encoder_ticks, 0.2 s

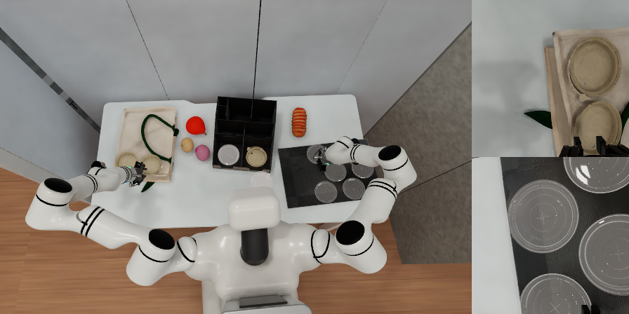R joints 57 73 2 70 84 -33 -42, 371 -324 19, 18 -1 -98, -98 7 -18, 6. L joints -44 -39 2 -95 -107 9 84, 332 404 120, 34 -7 -94, 92 -19 34, 23. Camera -40 37 1278, 34 0 -94, -4 -100 -1
2692,2873,2069,2847,3003,1678,1575,6,1544,1605,2075,972,833,2148,3001,23

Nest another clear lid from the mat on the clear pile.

2693,2872,2067,2855,2987,1681,1591,0,1544,1605,2075,972,833,2148,3001,23
